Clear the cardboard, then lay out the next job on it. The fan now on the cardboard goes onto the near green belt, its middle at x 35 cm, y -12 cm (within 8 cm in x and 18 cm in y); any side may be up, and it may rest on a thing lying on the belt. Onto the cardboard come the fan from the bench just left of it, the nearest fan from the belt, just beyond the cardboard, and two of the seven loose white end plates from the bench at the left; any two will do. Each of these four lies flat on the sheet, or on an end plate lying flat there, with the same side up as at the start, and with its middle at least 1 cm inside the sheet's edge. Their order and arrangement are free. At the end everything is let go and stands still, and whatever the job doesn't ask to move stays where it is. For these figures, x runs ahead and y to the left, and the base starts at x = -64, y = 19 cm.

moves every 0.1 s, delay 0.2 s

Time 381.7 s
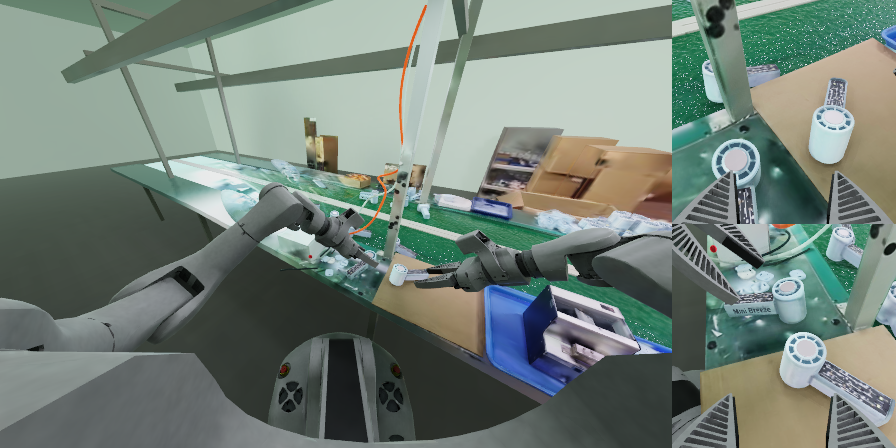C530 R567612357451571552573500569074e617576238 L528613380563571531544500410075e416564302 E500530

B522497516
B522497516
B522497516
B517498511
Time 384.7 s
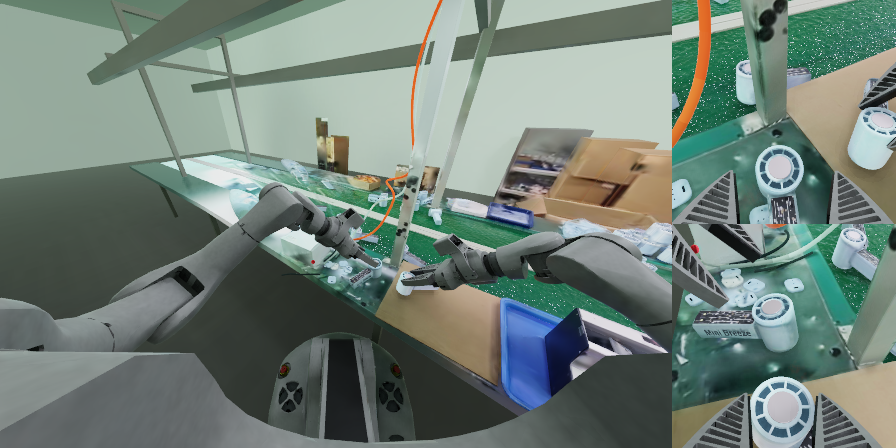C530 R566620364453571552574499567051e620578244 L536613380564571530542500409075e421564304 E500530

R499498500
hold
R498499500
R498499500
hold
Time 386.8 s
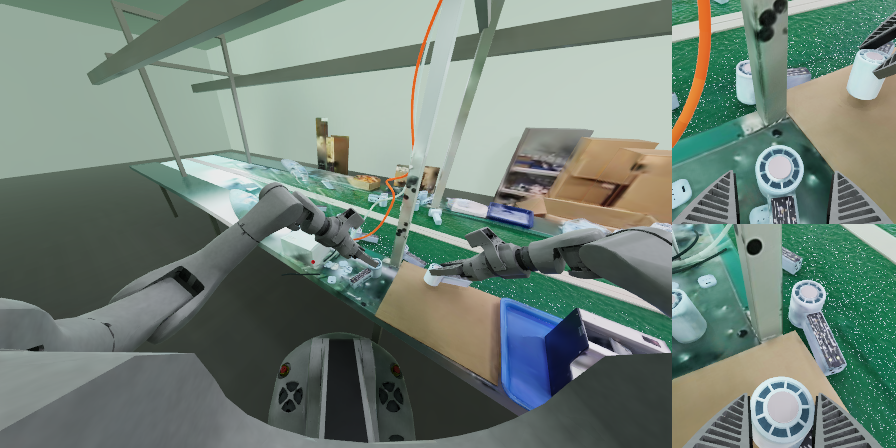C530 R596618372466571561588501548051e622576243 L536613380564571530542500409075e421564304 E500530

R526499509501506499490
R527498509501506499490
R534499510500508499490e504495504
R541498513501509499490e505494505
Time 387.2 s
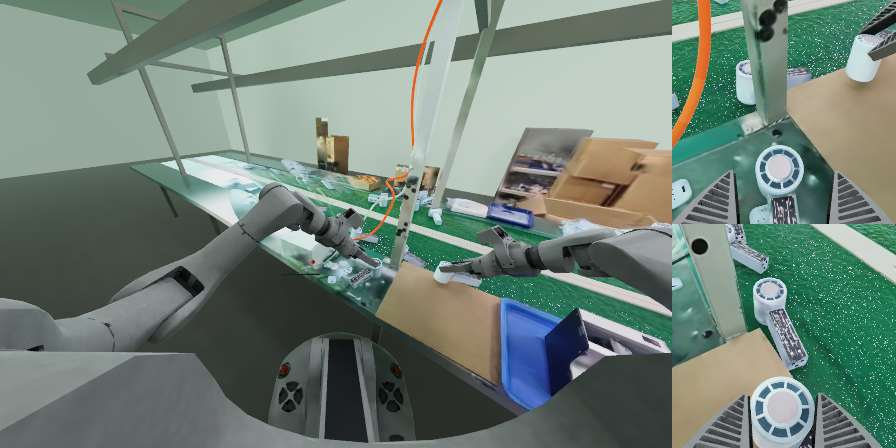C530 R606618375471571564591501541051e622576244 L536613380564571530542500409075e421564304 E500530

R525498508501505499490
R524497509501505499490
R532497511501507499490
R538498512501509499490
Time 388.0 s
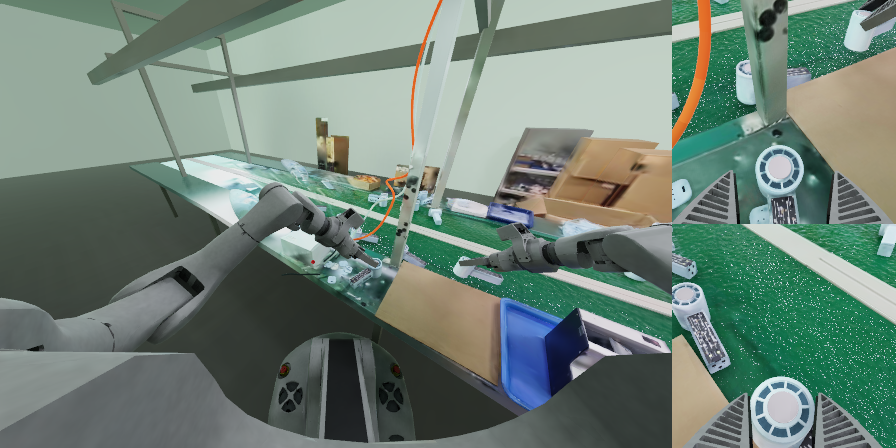C530 R628618382483572568597501523051e623574249 L536613380564571530542500409075e421564304 E500530

R526498508501505499490e505493505
R524496509501505499490
R531498511500507499490
R538497513501509499490
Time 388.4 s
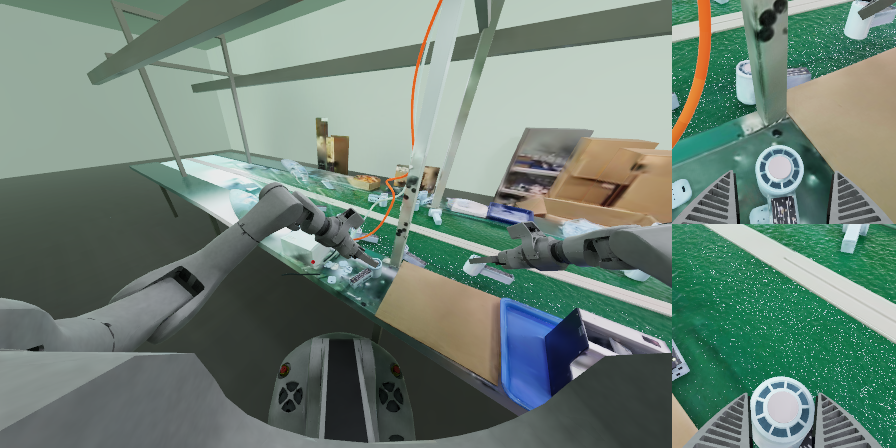C530 R640619384489572569599501515050e624572252 L536613380564571530542500409075e421564304 E500530

R526495509501506499490
R525500508501506499490
R533506509500507499490
R529504509500506499490
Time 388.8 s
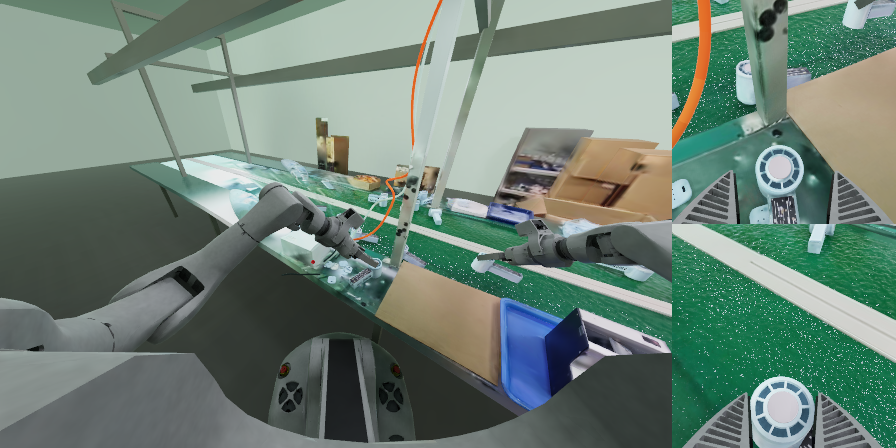C530 R651619388495571570600501506050e624571256 L536613380564571530542500409075e421564304 E500530

R517505507501503499490
R510513504
R506519501
R503518501
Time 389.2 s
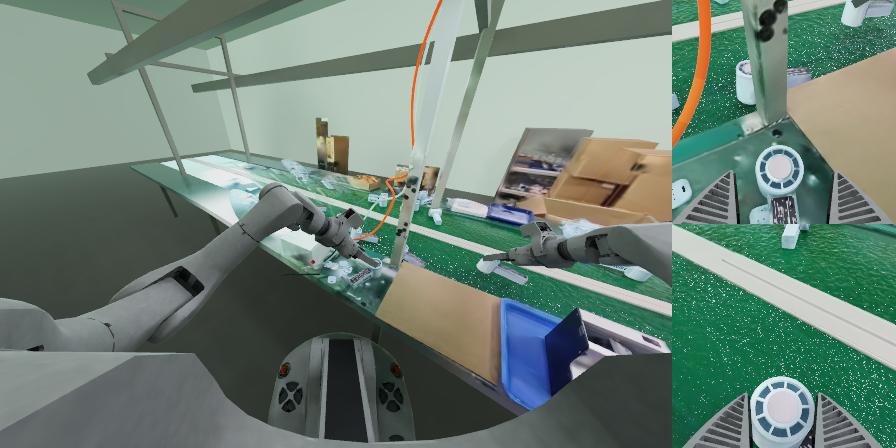C530 R659623390500572570600501500050e624571259 L536613380564571530542500409075e421564304 E500530

R502511500500501499524
R502504500500501499524
R503500500500500499522
R504501499500500499505
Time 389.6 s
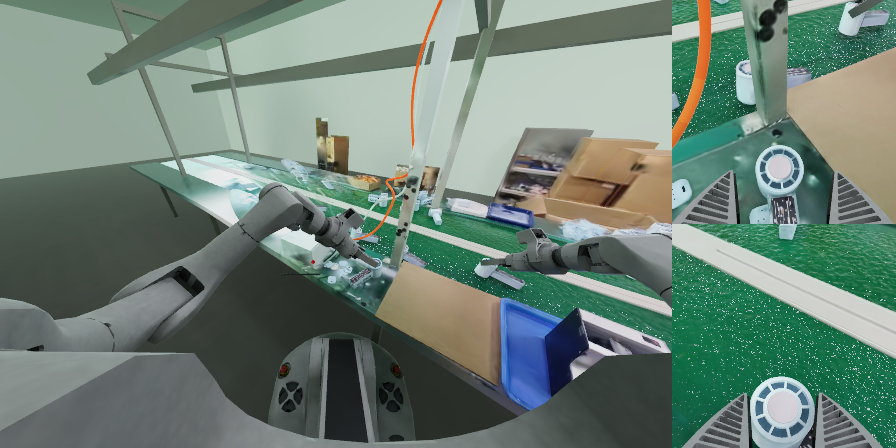C530 R659628391500571570600501499060e622573259 L536613380564571530542500409075e421564304 E500530

R503501499
R503501499
R502500500
R502494494
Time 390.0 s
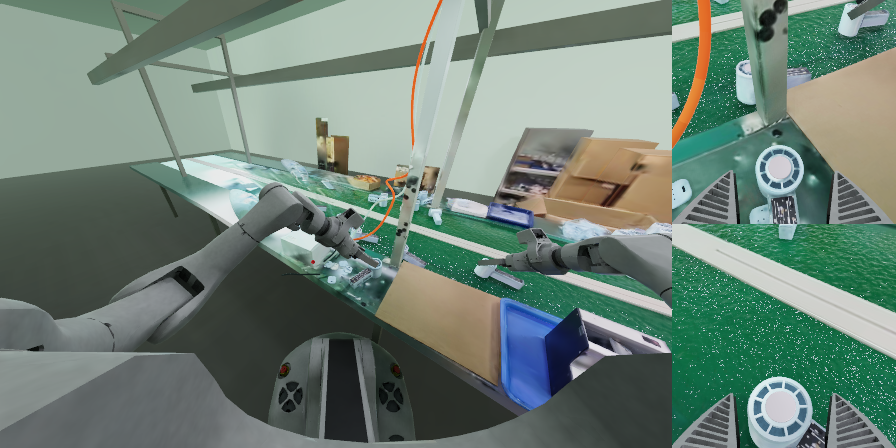C530 R659628390500571570600501499073e622573259 L536613380564571530542500409075e421564304 E500530

R501488488
R498484481
R497481477
R497477476
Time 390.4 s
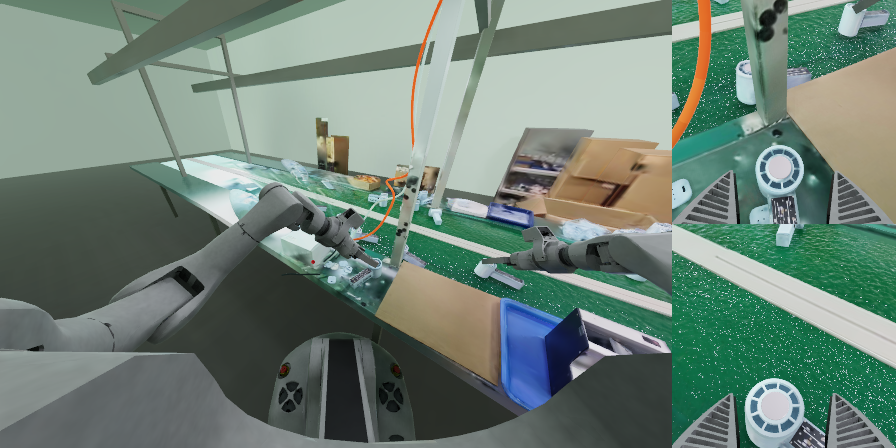C530 R660623388501571571600500499073e623573256 L536613380564571530542500409075e421564304 E500530

R496474477
R495479482
R495485486
R495493492e506492492
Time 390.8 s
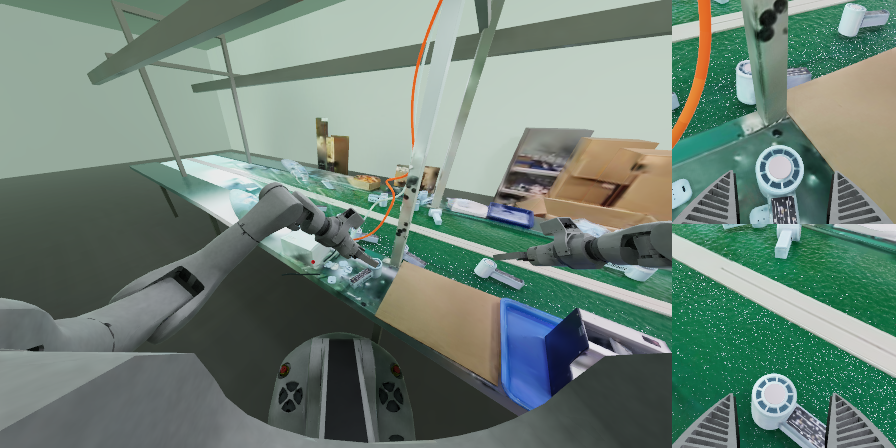C530 R661611380502571571600499498073e626570251 L536613380564571530542500409075e421564304 E500530

R496500497e504494495
R500502499
hold
hold
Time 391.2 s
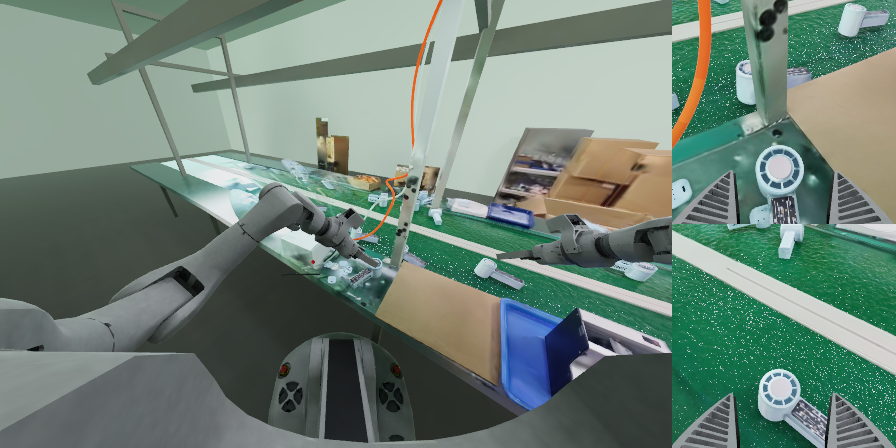C530 R660608377501571570600500499073e628568249 L536613380564571530542500409075e421564304 E500530

L503506503
L506512505500499501500
L509516508
L512518508500499500500
L512516508
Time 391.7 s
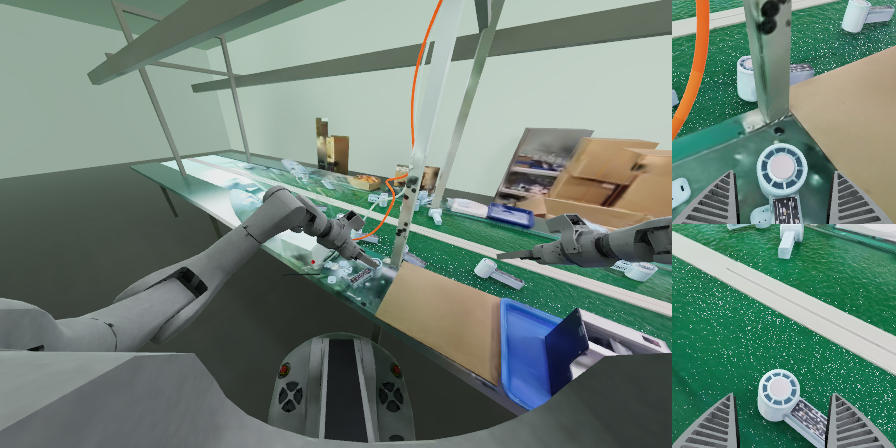C530 R660608377501571570600500499073e628568249 L537616381563571530543501410075e423565304 E500530

L512513505
L510511504e505497505
L509510504e504495505
L503503506500499500460
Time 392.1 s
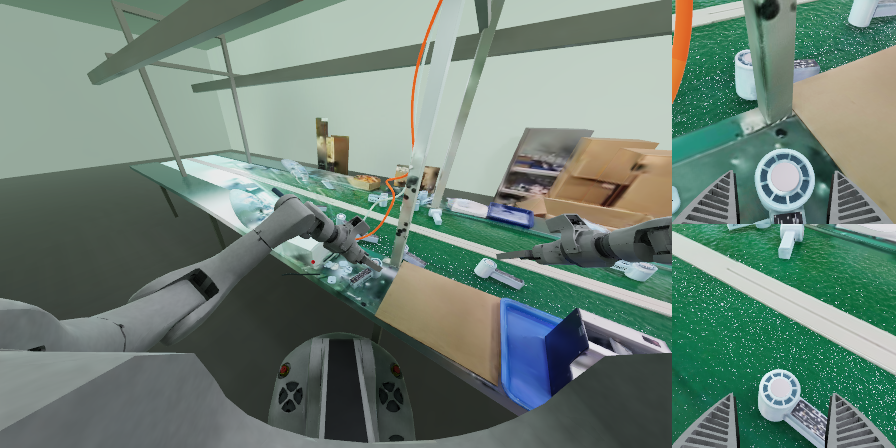C530 R660608377501571570600500499073e628568249 L541623384563571531543500410075e427566305 E500530

L501500503500499500460
L502499500500500500460
L501499500500500500460
L501500500500500500460
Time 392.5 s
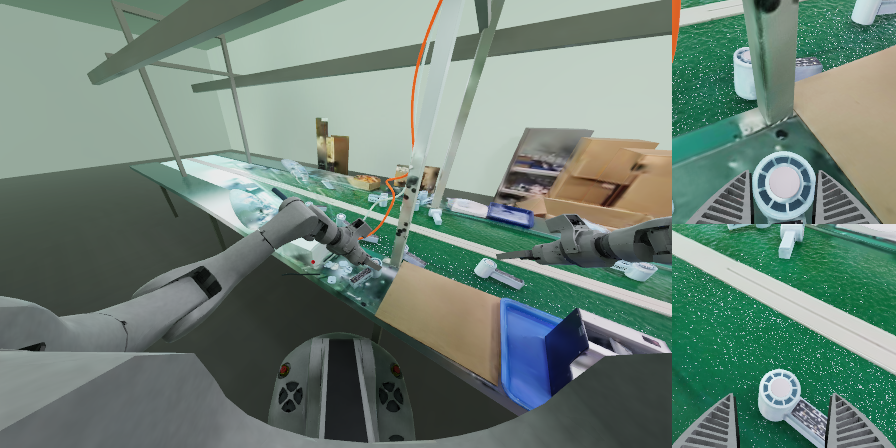C530 R660608377501571570600500499073e628568249 L543624385563571531544501410050e428565307 E500530

L501500499500500500460
L500493500
L500486500
L501481501
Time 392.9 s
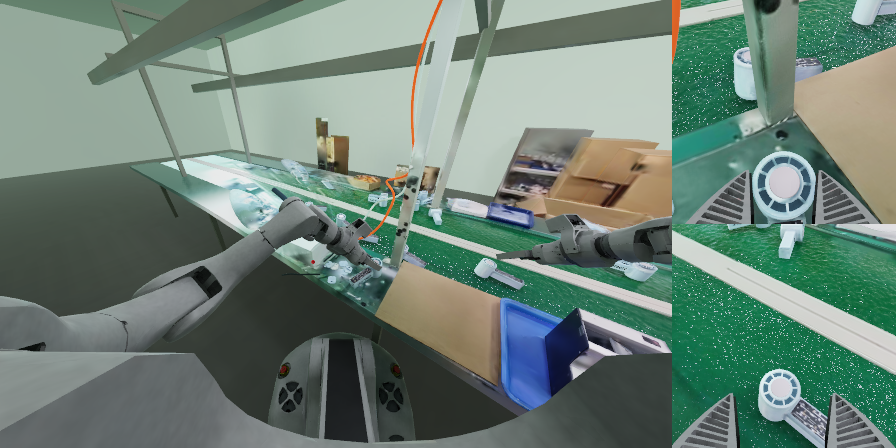C530 R660608377501571570600500499073e628568249 L543624385563572531544501410050e428565307 E500530

L502481500
L502488499
L502494499e497495503
L501498499e497496502
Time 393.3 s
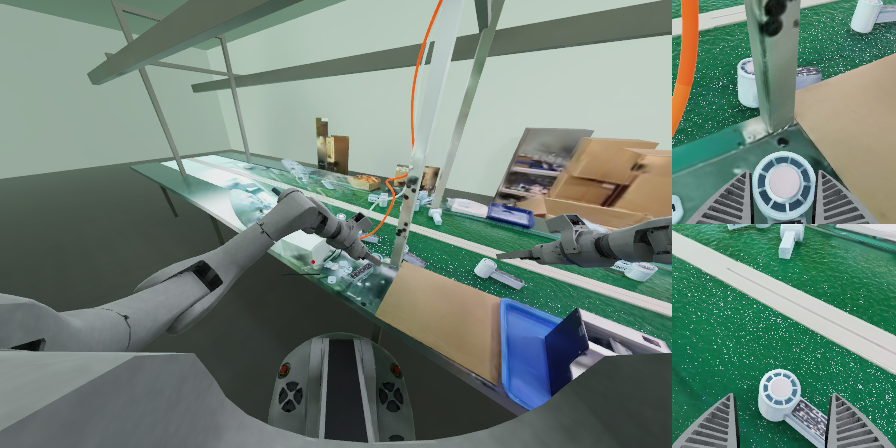C530 R660608377501571570600500499073e628568249 L543619385562572531544501410050e428563308 E500530

L499498503
L500498502
hold
hold
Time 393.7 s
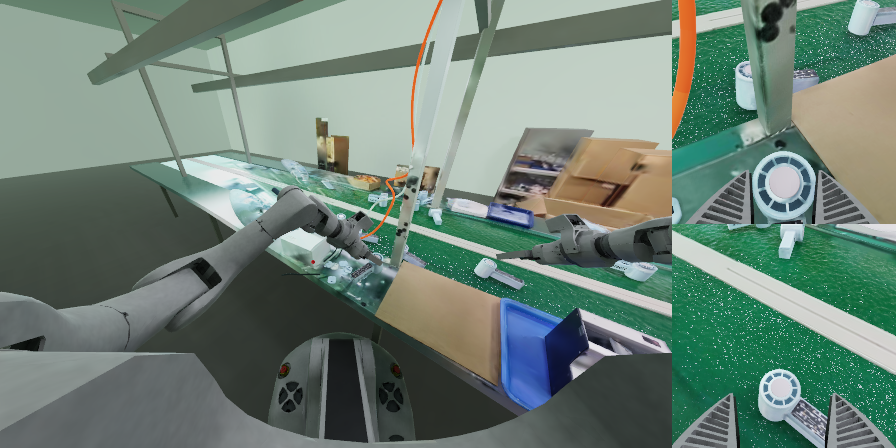C530 R660608377501571570600500499073e628568248 L543618385563571531544500410050e428562309 E500530

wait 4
R490502503501496499478 L509500492500502500490
R480505506501492498478 L518501483500504500490
R475507507500489497491 L525500477500506500490
R475507508501488496500 L527500475499506500490
R478505507501489496500 L525498479500505500490
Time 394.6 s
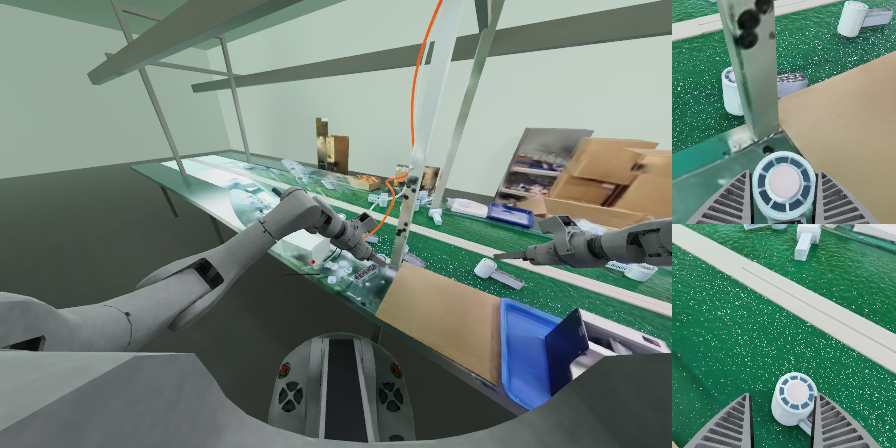C530 R654610379496571571600499507049e628567247 L548618381564571529541501409050e429562309 E500530

R477506507501489496500 L525498478500505500490e508495506
R476506508502489496500 L526499476500506500490e508494507
R476506508502489497500 L525496480501506499490
R476506508501489497500 L528497478500506499490
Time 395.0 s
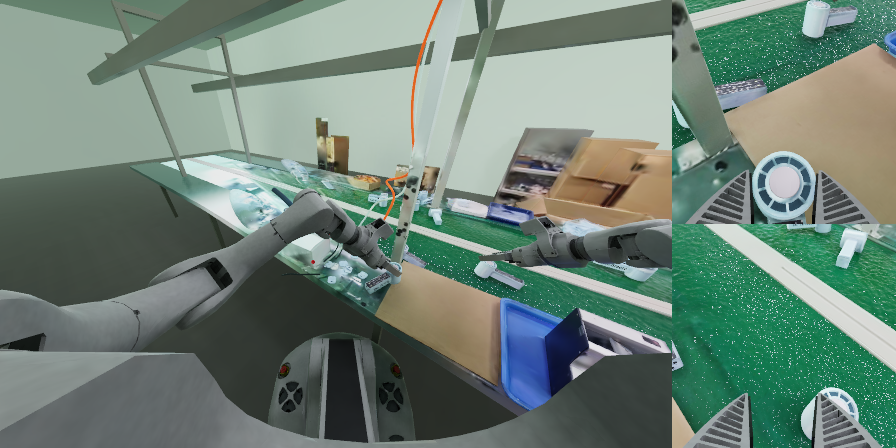C530 R643613382488570571597494523050e629566246 L558618371566572523533500406050e433562311 E500530

R477505509502489496500 L529498476500506500490
R478502510503489497500 L527498478500505500490
R476503509502488497500 L525499478500505500490
R476502510503488497500 L526501477500506500490e513491508
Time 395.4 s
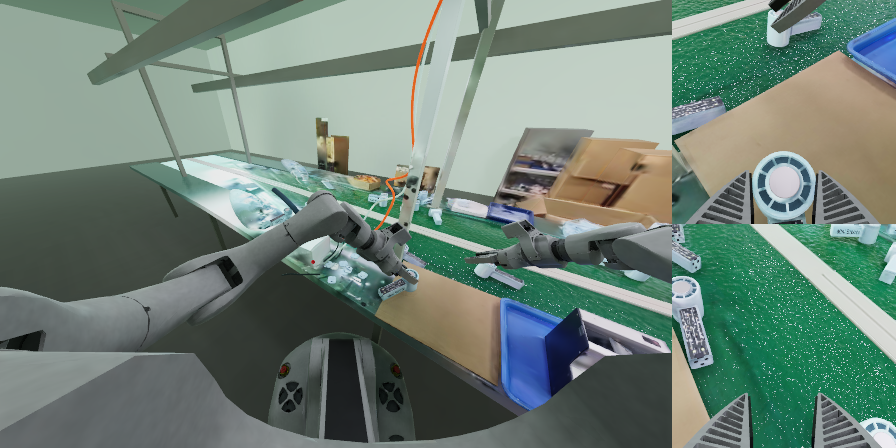C530 R632616385479569569592489538050e629565246 L569617361568571518525500403050e439561313 E500530

R478500511503489497500 L526500478500506500490e513489509
R478501511503489497500 L525496483501505500490
R477500512504488497500 L528497478500505500490
R478500511504489497500 L527498477500505499490
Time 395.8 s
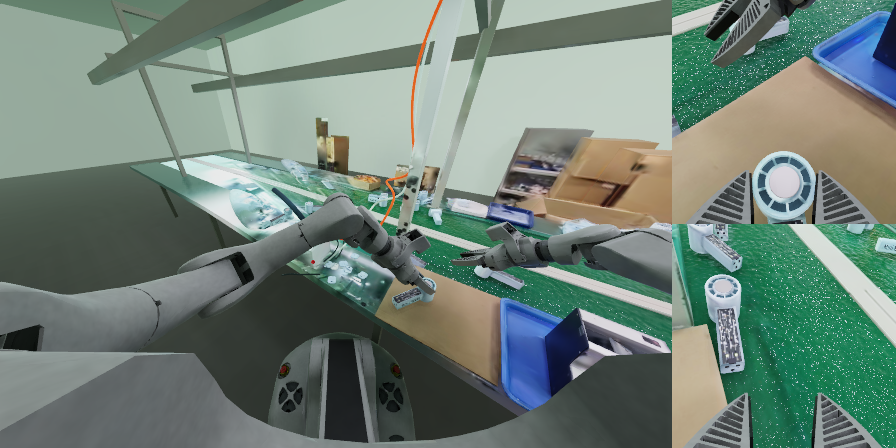C530 R621620388470568567584486552050e629565249 L579618352569571512517500401050e444559315 E500530

R475500513504488497500e494509515 L522503481500505500490e514492505
R470501514504486497500e491511519 L520507484500504500490e513491505
R478496513504491499500 L513503493
R484494512504492499500 L506507497
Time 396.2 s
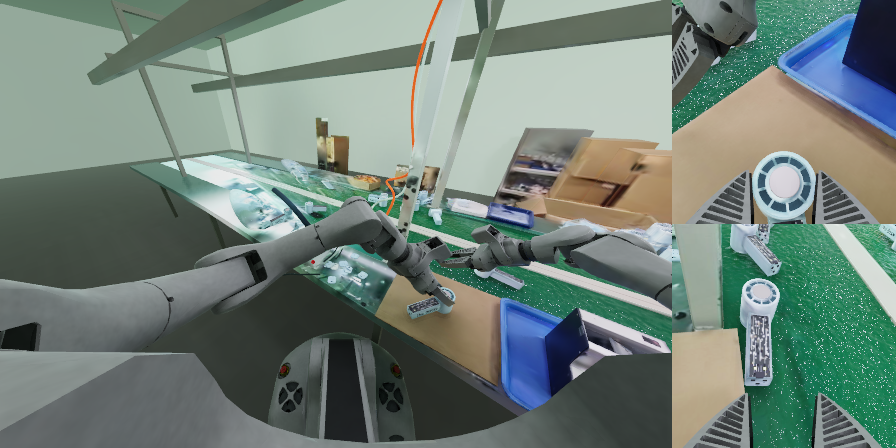C530 R610624391461567563573480566050e628566253 L589619343570571507510500400050e451558316 E500530

R480502509503490498500 L502513499
R488497508503494499500 L500511500500501500525
R497493506 L499505500499500500525
R501498502 L499501501500500500523
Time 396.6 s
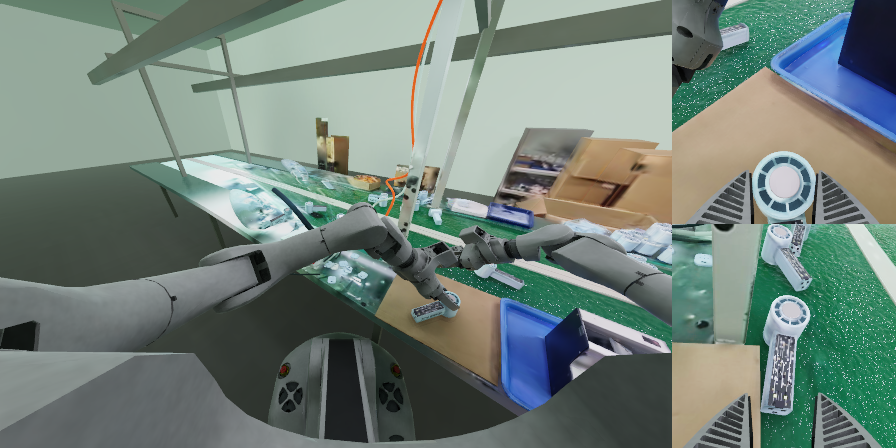C530 R602624394454566560563477574050e626569258 L591622341570571506508501400051e453557316 E500530

R501498502
R501499501 L499502500
hold
hold
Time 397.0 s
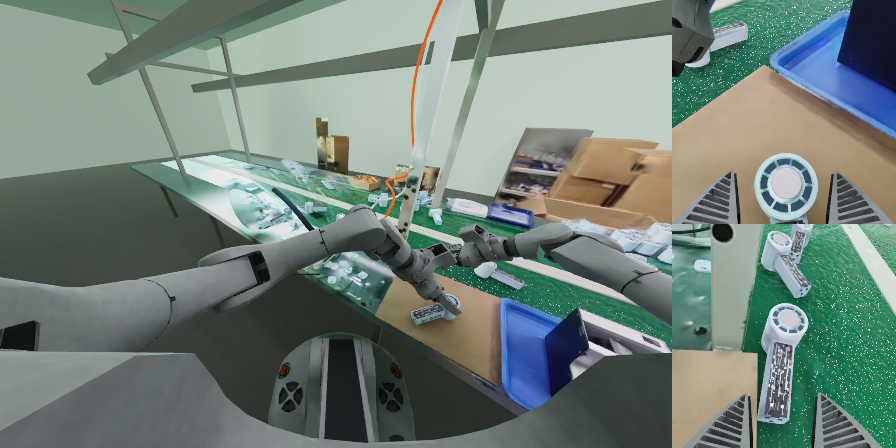C530 R601623395454565560563476574050e625569259 L591622342570571506508501400074e452558316 E500530

L494495499
L488489499
L482481499
L480477499e482487505
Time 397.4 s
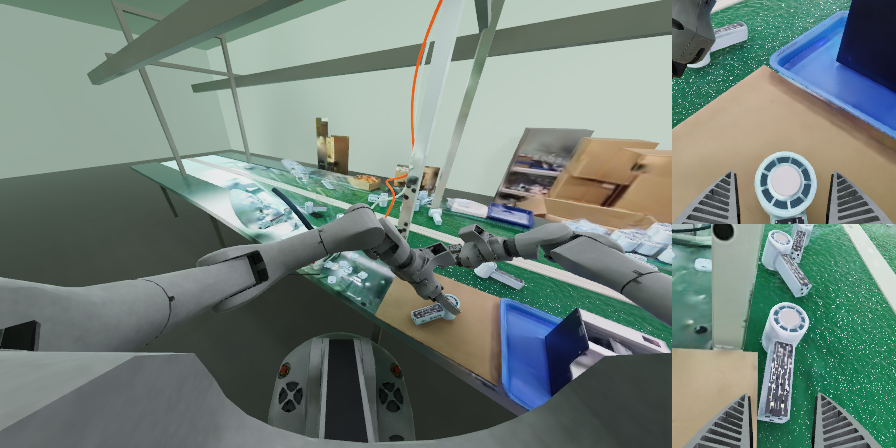C530 R601624395454565560563476574050e625569259 L590621341570571506508501400074e451557317 E500530

L486485500e487486506
L488485504
L490483500
L491483500
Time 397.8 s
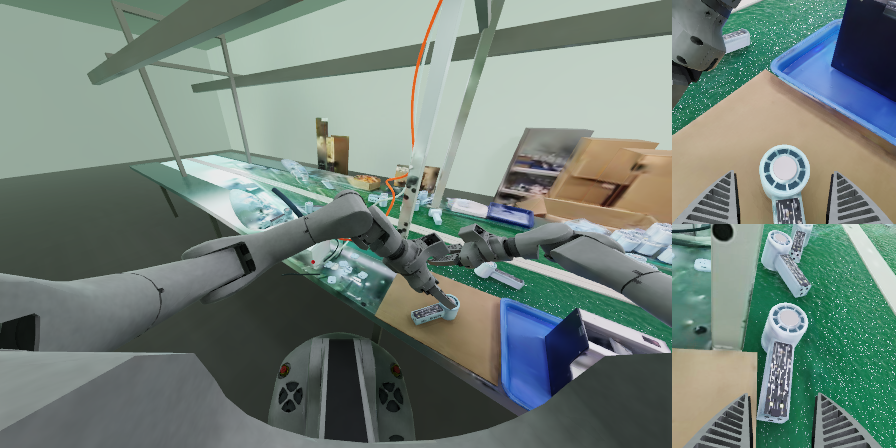C530 R602623395454565560563476574050e625569259 L584614341570571506508500400074e445554318 E500530

L492488500e492486505
L493491500e493483506
L495490504
L496491502
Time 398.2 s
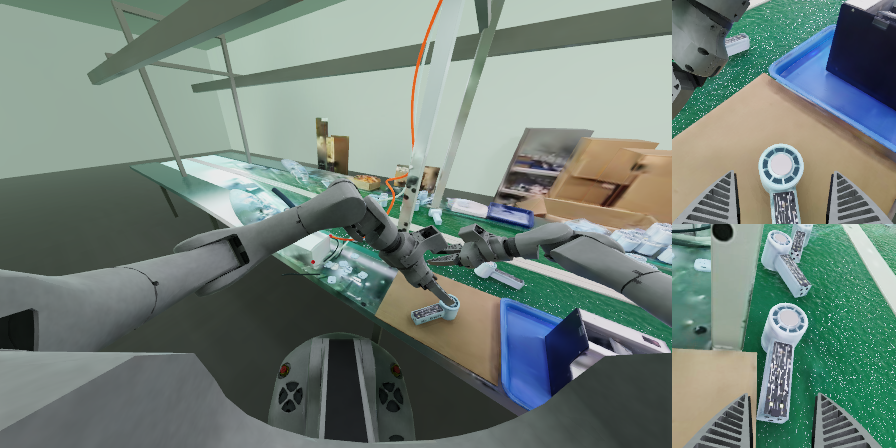C530 R602623395454565560563476574050e625569259 L580608340570571505507500400074e442550319 E500530

L497492500
L496494500e495485505
L496494500e494481505
L496491506
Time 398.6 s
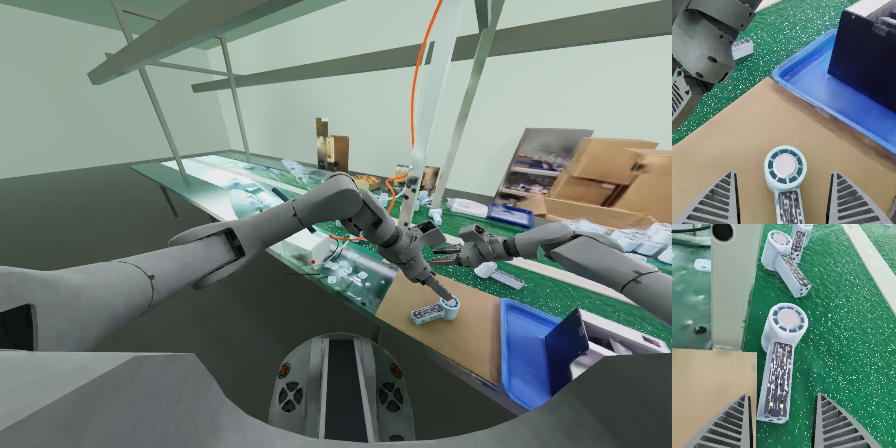C530 R602623395454565560563476574050e625569259 L579606340570571505507500400074e440547320 E500530

L498494503
L500497500
L500498500e499492502
Le499493502
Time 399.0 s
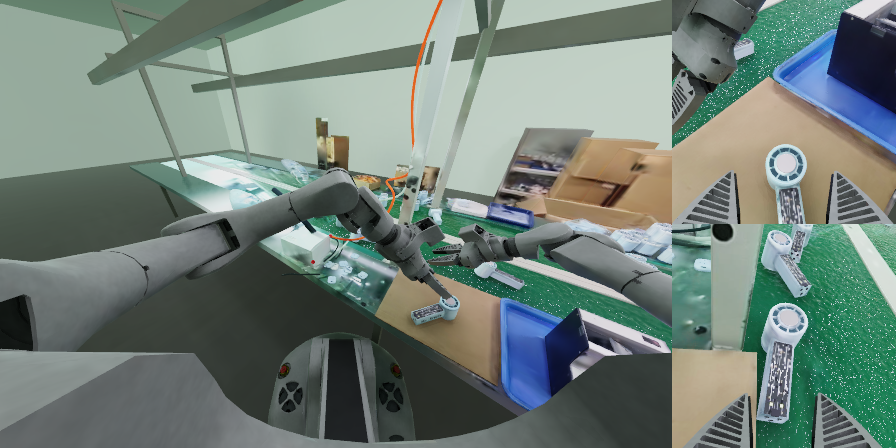C530 R602623395454565560563476574050e625569259 L578604341570571506508501400074e439543321 E500530

L500498502
hold
hold
hold
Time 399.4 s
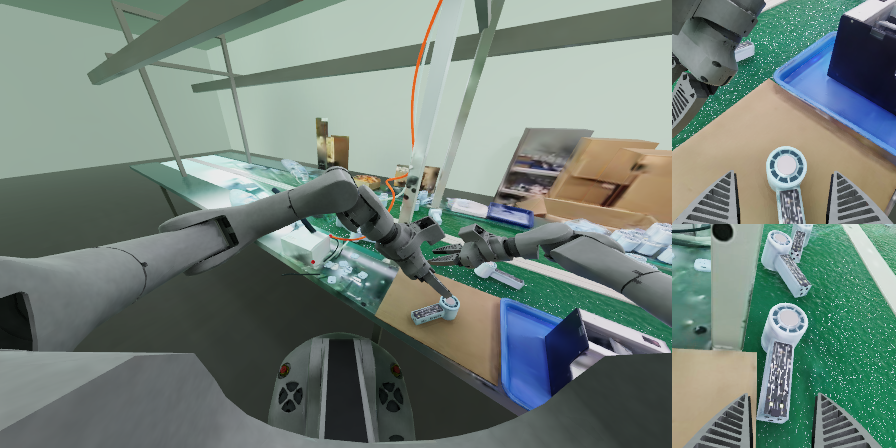C530 R602623395454565560563476574050e625569259 L578603341570571506508501400074e438541321 E500530

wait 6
R498502503496501503500
R495505506492502506500
R494504512489504510500
R493503515488504512500
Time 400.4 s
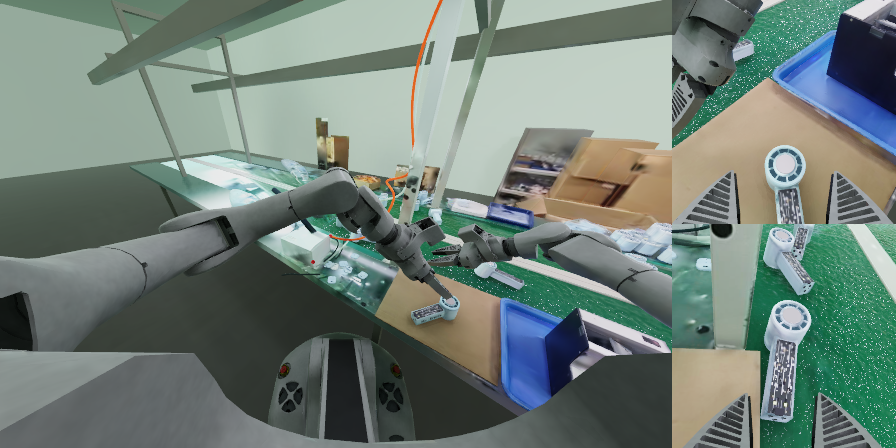C530 R601625395453566558564481575050e624569262 L578603340570571506508501400074e438541321 E500530

R491501518489504512500
R490501519489504512500
R489504518492503509500
R488504518496502506500
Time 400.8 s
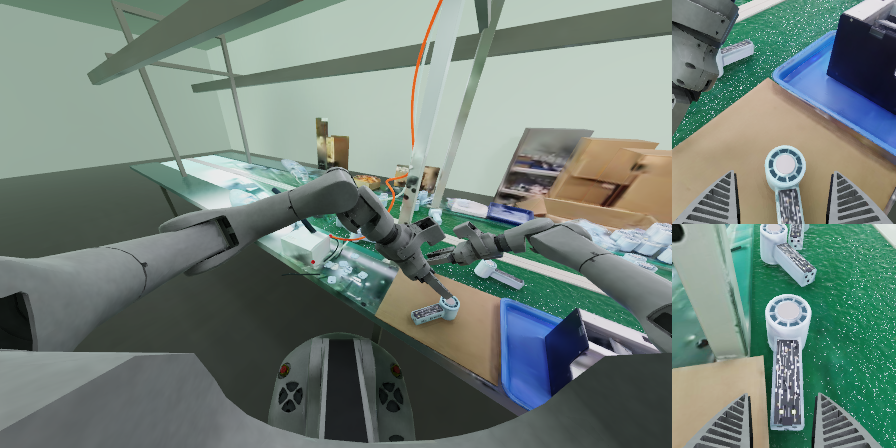C530 R598630398444568548568505573050e618570277 L578603340570571506508501400074e438541321 E500530

R488507513498501503500
R488507510e496498508
R489509508e498499504
R494506510
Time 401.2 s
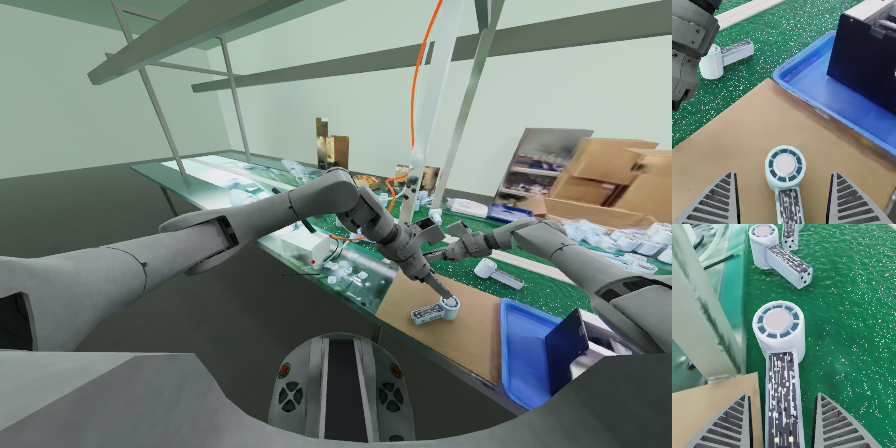C530 R593633404440567544569515571050e612569288 L578603340570571506508501400074e438541321 E500530

R495503507501501500460
R497501503501500500460
R499501500500500500468
R500501500500500501469
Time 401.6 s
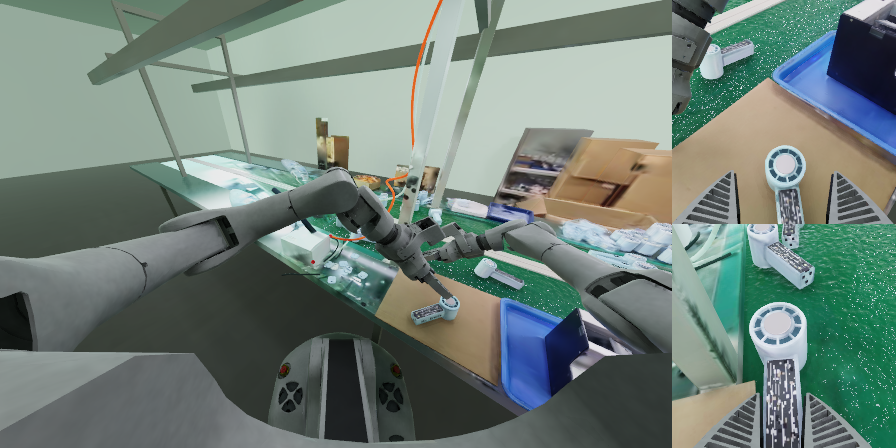C530 R591635406441567545569514571032e610569289 L578603340570571506508501400074e438541321 E500530

R500501500500500501469
R499495500
R499489499
R501481500
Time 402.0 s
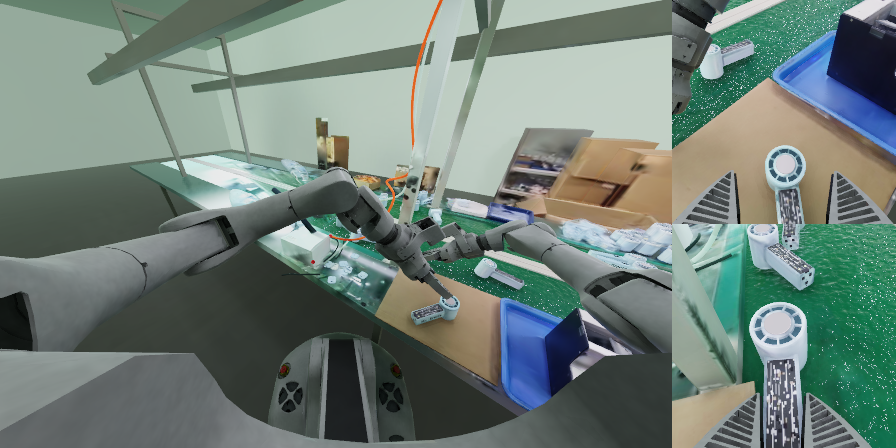C530 R591635406440566545569514571032e611569289 L578603340570571506508501400074e438541321 E500530

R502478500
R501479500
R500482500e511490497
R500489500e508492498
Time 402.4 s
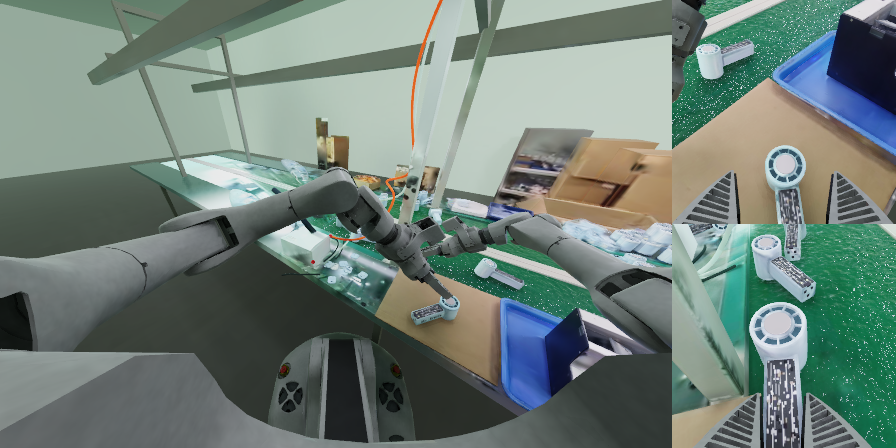C530 R591628406441567545569513571032e613567288 L578603340570571506508501400074e438541321 E500530

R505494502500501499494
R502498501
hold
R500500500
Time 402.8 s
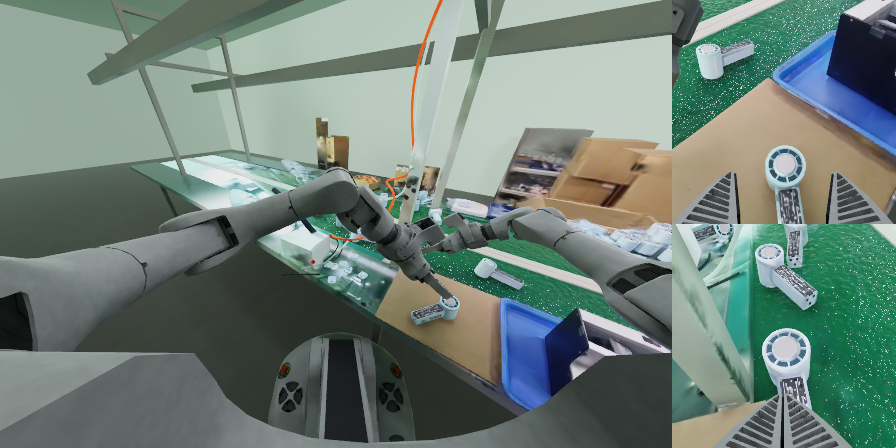C530 R590625406441567545569514571000e615565287 L578603340570571506508501400074e438541321 E500530

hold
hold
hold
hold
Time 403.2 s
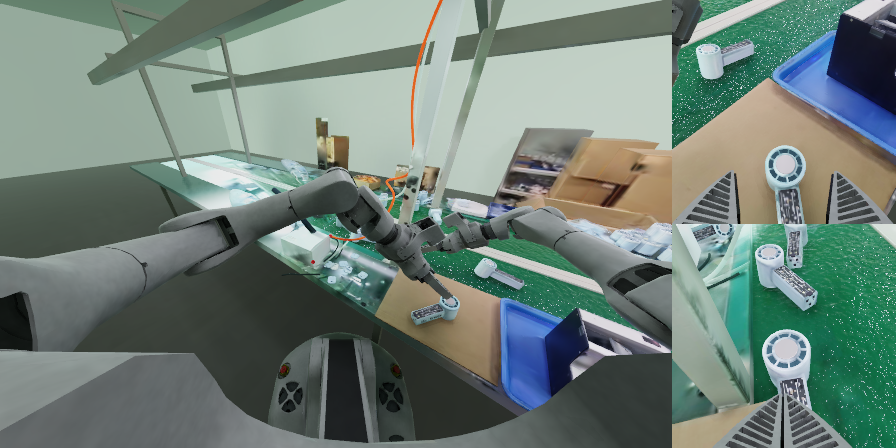C530 R590625406441567545569513571000e616565287 L578603340570571506508501400074e438541321 E500530

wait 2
R507494496500499499540
R512488491500499499540
R514489489503498494539
R513497488504496490517
R511502488503496490507
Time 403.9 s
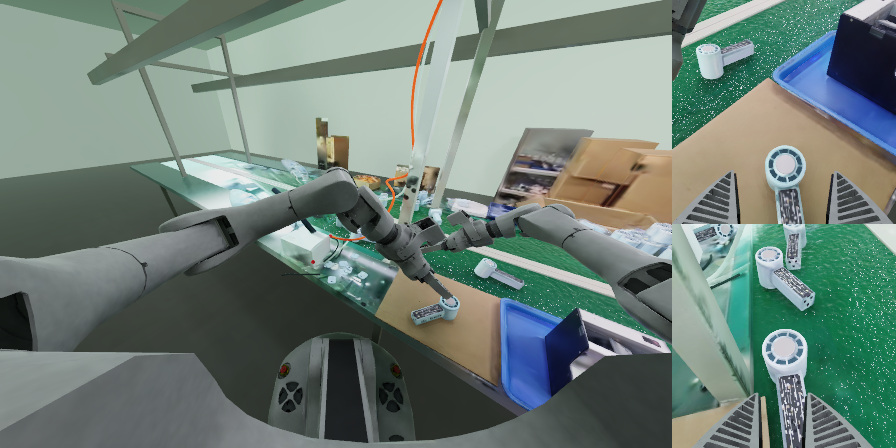C530 R593621404442568545569511572039e618564285 L578603340570571506508501400074e438541321 E500530

R508501494502498494500
R507502495502498494500
R507502496503497492500e510492490
R507502495503497492500e510492489
